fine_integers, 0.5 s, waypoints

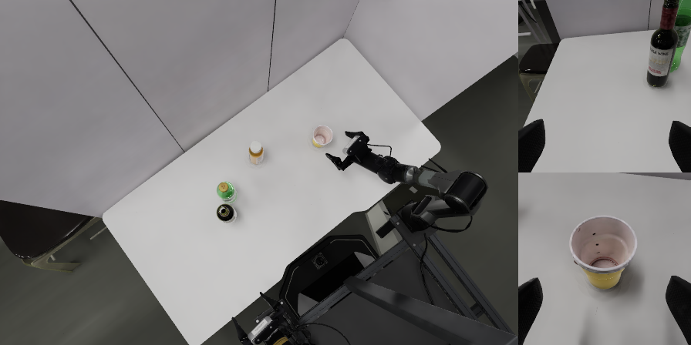R 353 -234 114, 79 17 -59, 21 -98 -1, 99. L 114 334 253, 85 14 -51, 7 -99 -15, 99. Camera 257 195 1397, 14 -11 -98, -60 -80 0
35263,-23355,11375,-26957,-2830,-13781,9940,11405,33374,25275,-25963,230,-14537,9940

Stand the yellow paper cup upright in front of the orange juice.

37144,-22915,9328,-27086,-2811,-13709,9486,11406,33373,25276,-25963,230,-14538,9940
